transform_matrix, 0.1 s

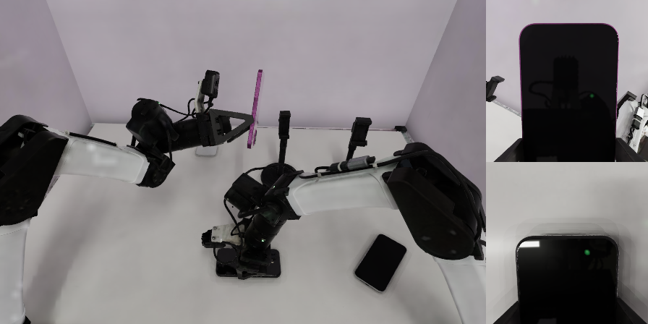R 231 8 15, -1 33 -94, 100 0 -1, 72. L 350 -1 320, 1 -97 26, -81 14 57, 71. Camera -170 4 676, 75 1 -67, 2 -100 1
right matrix: 0.001 1.000 -0.012 0.231 0.945 0.003 0.328 0.008 0.328 -0.012 -0.945 0.015; gripper: 0.072
left matrix: 0.591 -0.806 0.015 0.350 0.219 0.143 -0.965 -0.001 0.776 0.574 0.262 0.320; gripper: 0.071

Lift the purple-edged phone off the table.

right matrix: 0.004 1.000 -0.012 0.231 0.947 0.000 0.321 0.010 0.321 -0.013 -0.947 0.010; gripper: 0.050
left matrix: 0.594 -0.804 0.019 0.351 0.220 0.139 -0.965 -0.001 0.774 0.578 0.260 0.321; gripper: 0.050
